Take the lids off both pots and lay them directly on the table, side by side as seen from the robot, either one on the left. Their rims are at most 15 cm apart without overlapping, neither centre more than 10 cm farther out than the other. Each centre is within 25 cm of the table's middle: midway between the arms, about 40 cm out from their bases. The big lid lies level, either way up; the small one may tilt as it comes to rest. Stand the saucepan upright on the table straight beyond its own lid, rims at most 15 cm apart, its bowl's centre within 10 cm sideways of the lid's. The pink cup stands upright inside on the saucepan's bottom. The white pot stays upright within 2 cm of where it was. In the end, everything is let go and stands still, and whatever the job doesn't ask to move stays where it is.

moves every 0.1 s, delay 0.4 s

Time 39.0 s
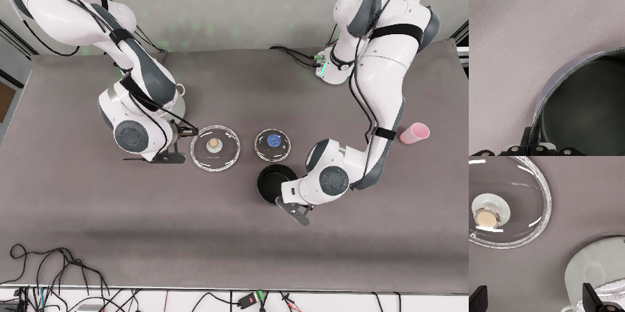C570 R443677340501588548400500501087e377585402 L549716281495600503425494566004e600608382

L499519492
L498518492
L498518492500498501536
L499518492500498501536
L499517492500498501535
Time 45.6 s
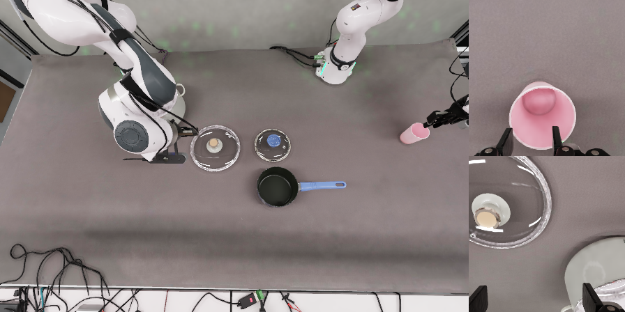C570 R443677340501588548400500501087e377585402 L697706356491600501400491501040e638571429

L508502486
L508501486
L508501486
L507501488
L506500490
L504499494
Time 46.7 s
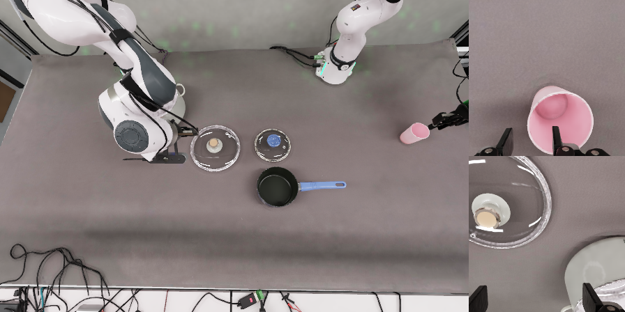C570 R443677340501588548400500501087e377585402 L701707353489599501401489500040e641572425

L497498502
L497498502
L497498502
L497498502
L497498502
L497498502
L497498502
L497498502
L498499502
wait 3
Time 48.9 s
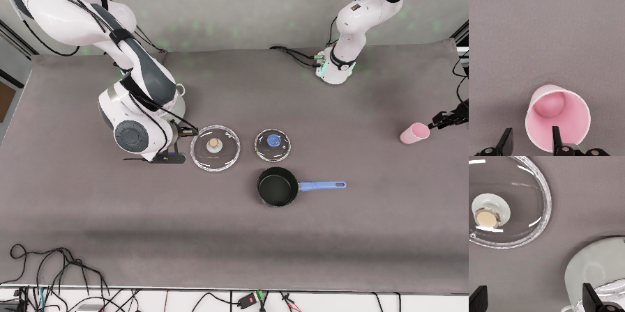C570 R443677340500588548400500501087e377585402 L700706354489599501401489500040e641572425

L504536495
L505526494
L505517494
L506510494
L506508494
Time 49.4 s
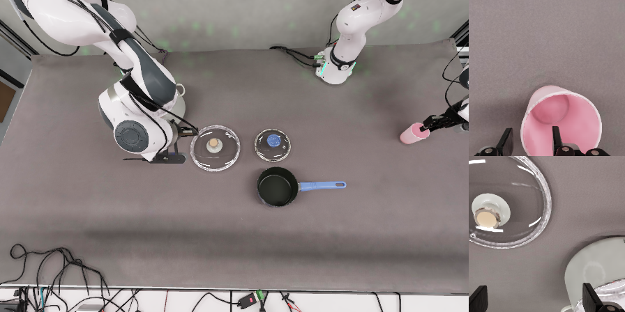C570 R443677340500588548400500501087e377585402 L700717356488599500401488500040e643574421

L506507494
L506507494499500500461
L506507495499500500461
L505507496500500500462
L504506496501500500479
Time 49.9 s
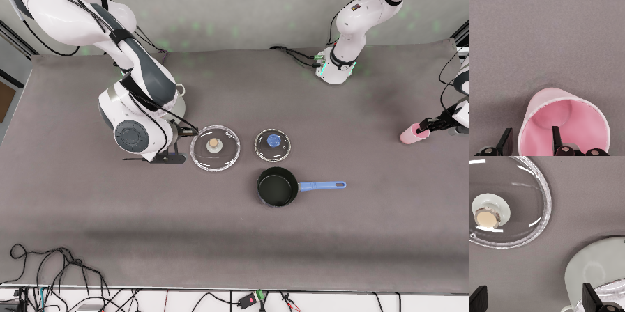C570 R443677340500588548400500501087e377585402 L699720356489599501401489500040e644576418

L502503497501500500493
L501503499501500500494
L500503500501500500494
L500503501
L500503501
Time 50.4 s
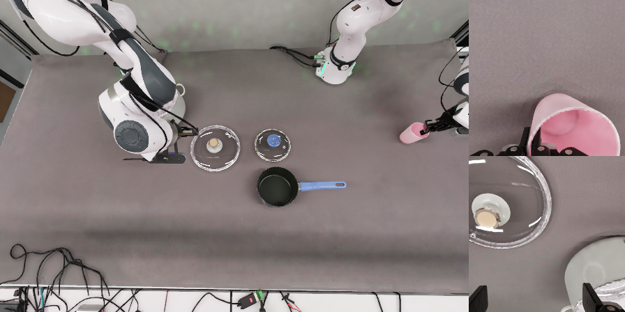C570 R443677340500588548400500501087e377585402 L701721354489599500401489500006e645576417

L500503501
L499503501
L499501501
L499498501
L499489501
L499481501
L499472502
L498465503
L497465506
L496467508
L495474511
L495480511
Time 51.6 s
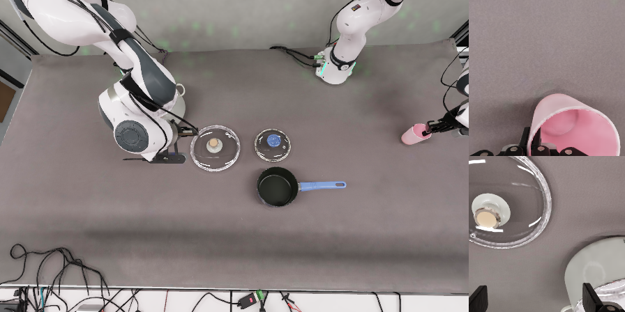C570 R443677340500588548400500501087e377585402 L702719352489599499401489501006e645576417

L495484511
L495486512
L495486512
L495486511
L495487509
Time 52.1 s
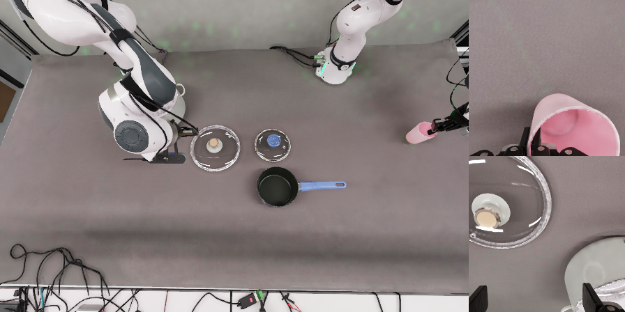C570 R443677340500588548400500501087e377585402 L702714351488599498401488502006e644575420

L494489506
L494494504
L494499503
L497502502
L500503500
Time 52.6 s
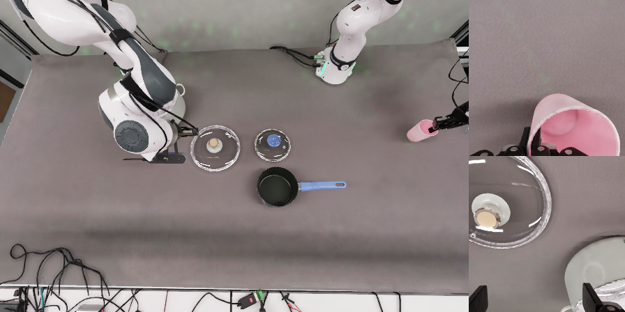C570 R443677340500588548400500501087e377585402 L702712353489599501401489500006e643574422

L502503498
L503502497
L504502497
L504502497
L504502497
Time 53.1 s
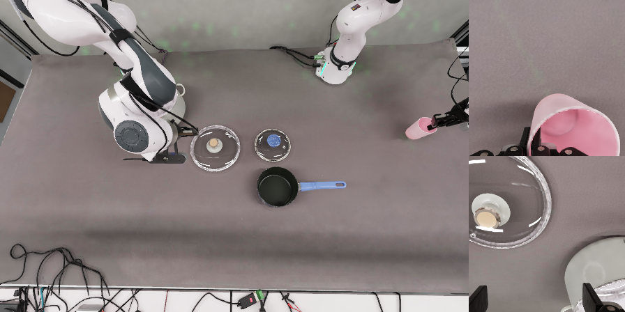C570 R443677340500588548400500501087e377585402 L700710355488599501401488500006e641573424

L503502498
L503502498
L502502498
L502502499
L502502499
L502502499
L502502499
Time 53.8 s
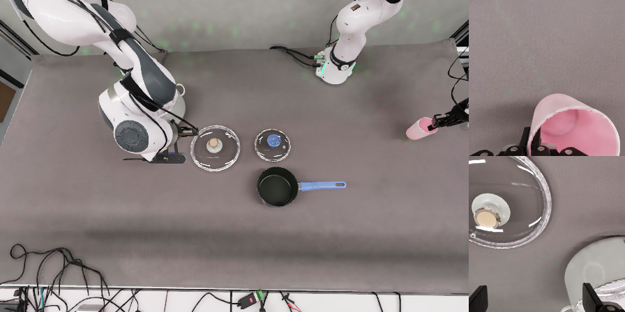C570 R443677340500588548400500501087e377585402 L700710354489599500401489500006e641573424

L502502499
L502501499
L501500499
L501500499
L494498497
L487497495
L472494490
L459491485
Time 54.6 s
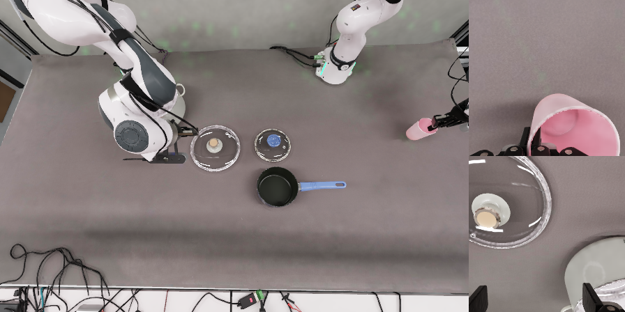C570 R443677340500588548400500501087e377585402 L701711354489599500401489500006e642573423

L439486480
L425480477
L414475478
L408472480
L407471483
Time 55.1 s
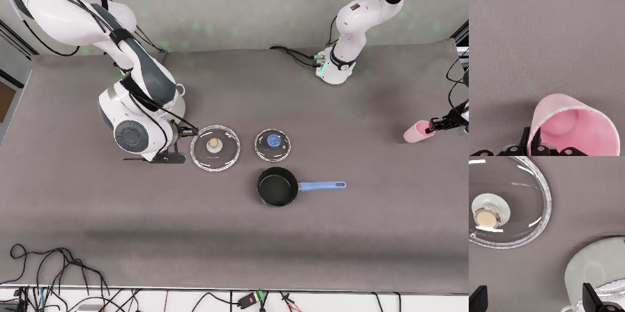C570 R443677340500588548400500501087e377585402 L695711350489599501401489500006e640573423

L408471486
L410472487
L413473487
L414474486
L416474485
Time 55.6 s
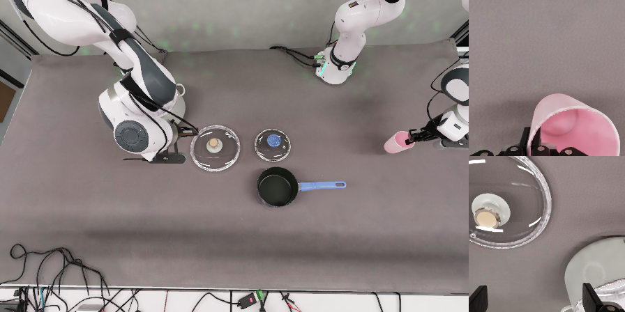C570 R443677340500588548400500501087e377585402 L666705336490599500401490500006e633571425

L417473482
L418472479
L419473477
L419476475
L419483473
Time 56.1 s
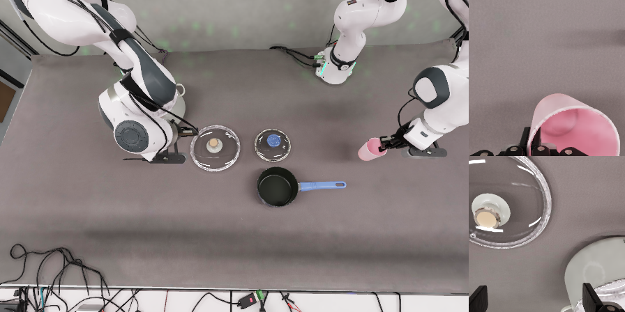C570 R443677340500588548400500501087e377585402 L633699326489599500401489500006e626570427

L418491471
L417498469
L417502467
L416505466
L416506465
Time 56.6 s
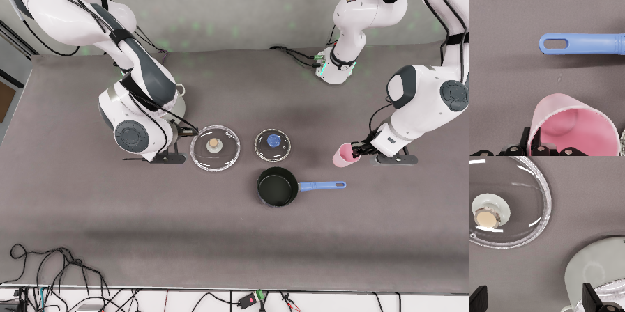C570 R443677340500588548400500501087e377585402 L601689316489599498401489500006e620571424

L416508465
L415510465
L422520467
L429530470
L451543477
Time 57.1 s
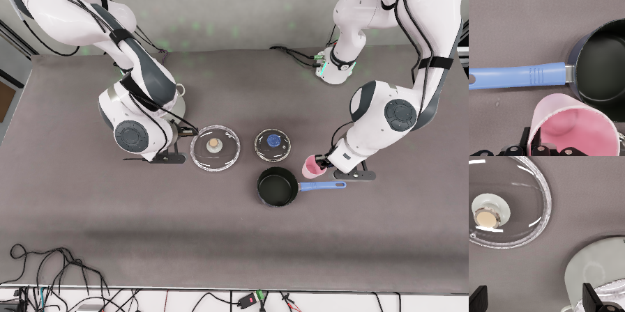C570 R443677340500588548400500501087e377585402 L570690305489599498401489500006e613577410

L470552484
L486551489
L495546492
L498534494
L498525496
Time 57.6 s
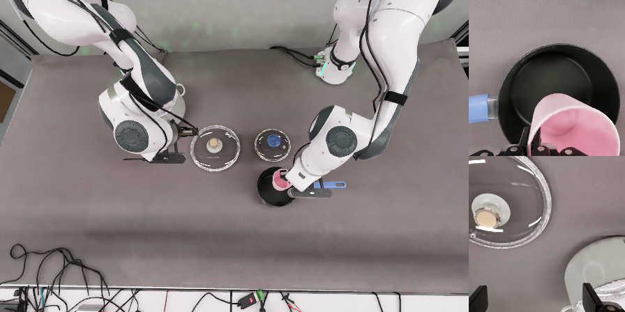C570 R443677340500588548400500501087e377585402 L544701296490599500401490501006e604590395

L497515496
L496510497
L496507497
L496507497
L496507498
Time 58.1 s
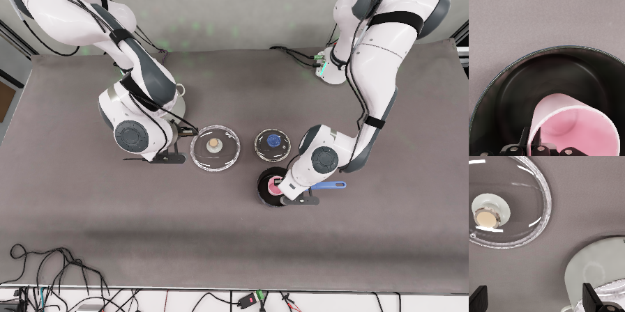C570 R443677340500588548400500501087e377585402 L542719294490599502401490500006e601600388

L497507498
L497507498
L497507498
L497507498
L497507499
L497507499
L497507499
L497507499499500500524
L497507499499500500524
L497507499499500500524
L497505499500500501512
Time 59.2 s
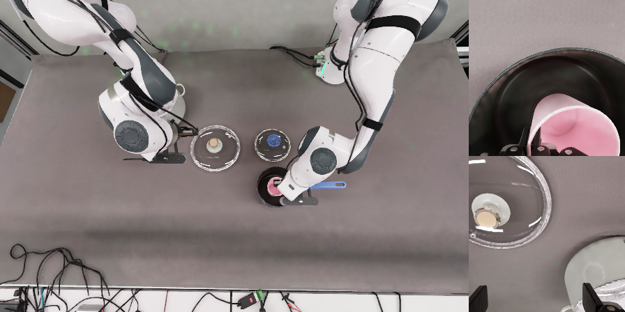C570 R443677340500588548400500501087e377585402 L542721294489599501401489500006e600601387

L497494499
L498484498
L498469498
L499458501
L503441506
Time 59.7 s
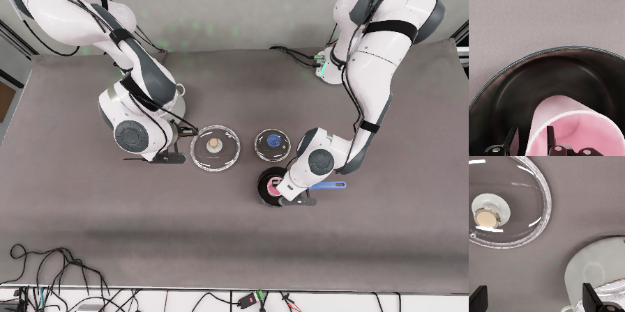C570 R443677340500588548400500501087e377585402 L542724294489599501401489500030e600602386

L506427511
L517422518502500500519
L527423525502500500519
L536435531503499501534
L543448537504500501521
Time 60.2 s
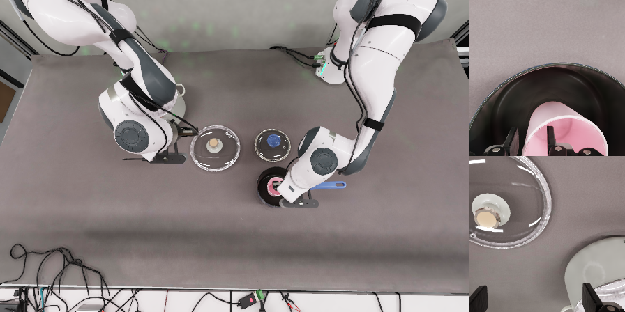C570 R443677340500588548400500501087e377585402 L541716290489599499401489500030e601600388

L542460539504500502529
L538466539504501502517
L531472537504502503520
L525475535503503503508
L519479531503503503510
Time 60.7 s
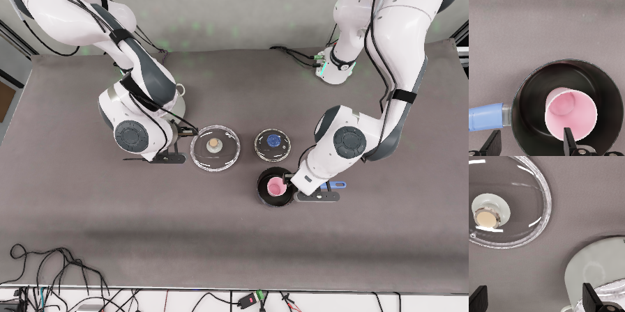C570 R443677340500588548400500501087e377585402 L550693292491600497400491499063e605589397

L515483528503502502500
L509487525503502502500
L506490523503502503500
L504492521503502503500
L503492520503502503500
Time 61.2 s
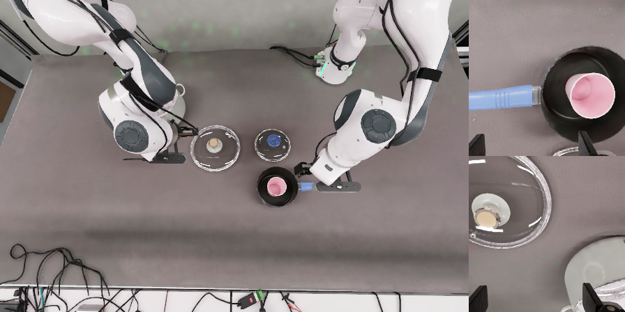C570 R443677340500588548400500501087e377585402 L559685297491600497400491498087e610582404

L503492519503503503500
L503491518503502503500
L504492516502502502500
L504493512
L502496508
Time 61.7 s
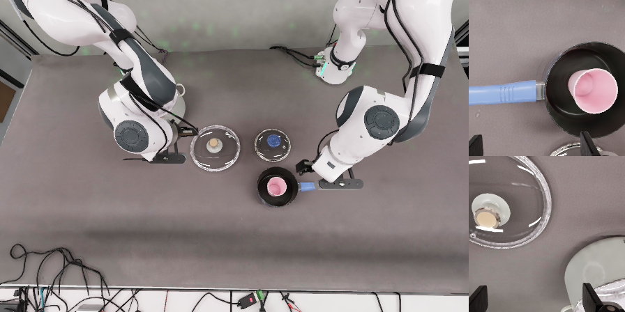C570 R443677340500588548400500501087e377585402 L560685299491600498400491498088e610580406

L500499504
L498501500
L498503497
L498503496
L499502496
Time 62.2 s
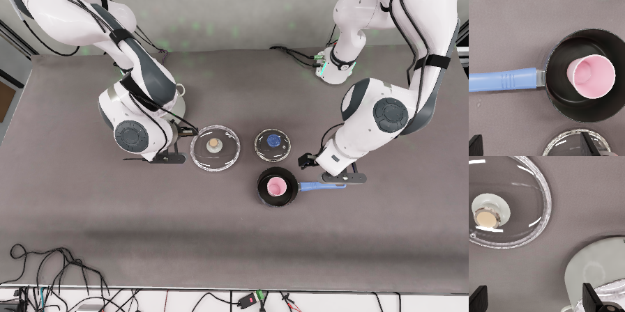C570 R443677340500588548400500501087e377585402 L562682303489599500401489500088e612578409

L499502496
L499502496
L499502496
L499502496
L498502496
L498502496
L498501495
L498500495
L498499496
L499499497
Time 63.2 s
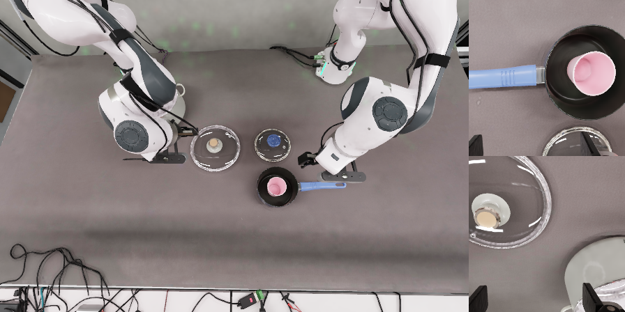C570 R443677340500588548400500501087e377585402 L562682304489599500401489500088e612578410

hold
hold
hold
hold
hold
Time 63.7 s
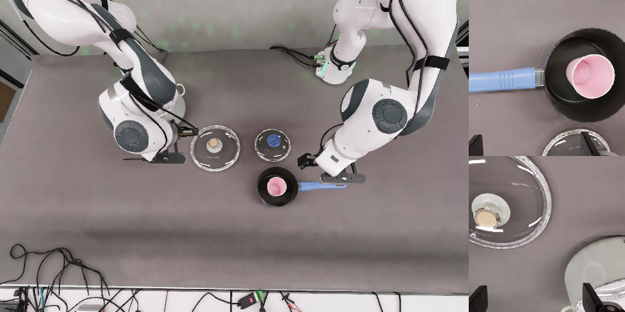C570 R443677340500588548400500501087e377585402 L561683303489599500401489500088e612578409

hold
hold
hold
hold
hold
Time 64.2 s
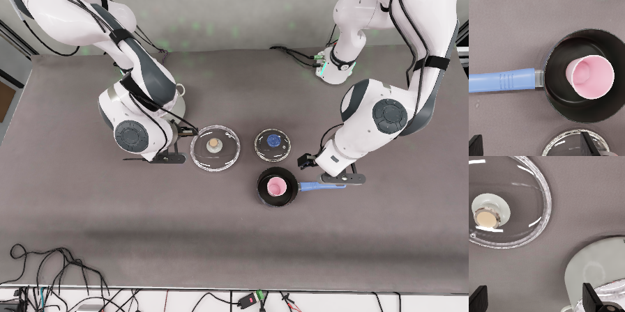C570 R443677340500588548400500501087e377585402 L561682303489599500401489500088e612578409

hold
hold
hold
hold
hold
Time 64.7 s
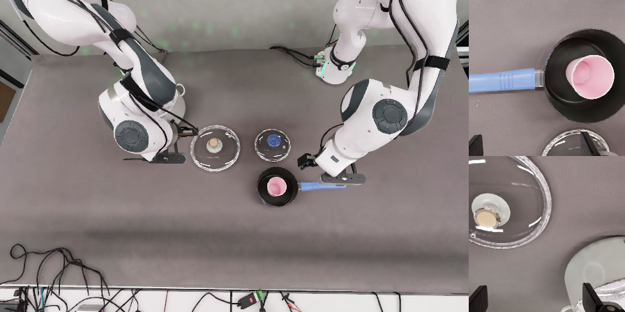C570 R443677340500588548400500501087e377585402 L561682303489599500401489500088e612578409

done
